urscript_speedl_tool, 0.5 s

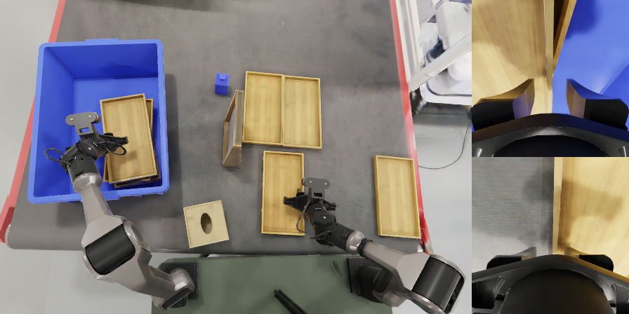R 310 931 125, 5 88 48, -100 3 5, 35. L -335 862 271, -10 87 47, -98 0 -21, 35. Camera 952, 8 96 25, 100 -8 0

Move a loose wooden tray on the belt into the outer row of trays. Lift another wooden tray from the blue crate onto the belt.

speedl(in_tool([0.001, 0.002, 0.003, -0.01, -0.01, 0.00]), a=5) # right
rq_move(255) # right
speedl(in_tool([0.004, -0.001, 0.004, 0.00, 0.00, 0.00]), a=5) # left
rq_move(255) # left
